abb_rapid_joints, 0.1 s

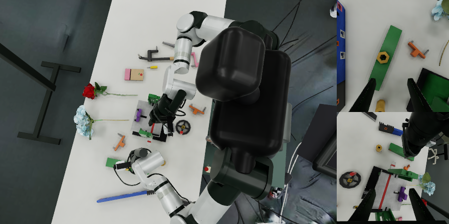R joints -68 -38 70 -121 -37 66 -106, 279 66 232, 25 49 -84, 85 30 43, 69. L joints -29 52 -35 -103 28 65 18, 359 263 104, 35 2 -94, 39 -91 12, 65. Camera 198 234 1250, 5 -22 -97, -98 -22 0
T_ROB_R: MoveAbsJ [-68.1,-38.2,69.5,-121.0,-36.6,66.3,-105.9], vmax, fine, tool0;
T_ROB_R: g_MoveTo 69.4;
T_ROB_L: MoveAbsJ [-29.1,51.9,-35.4,-103.0,28.4,65.1,17.7], vmax, fine, tool0;
T_ROB_L: g_MoveTo 65.5;

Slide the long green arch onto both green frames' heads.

T_ROB_R: g_MoveTo 70.6;
T_ROB_L: MoveAbsJ [-26.7,53.8,-37.9,-100.3,22.5,55.1,26.4], vmax, fine, tool0;
T_ROB_L: g_MoveTo 65.2;
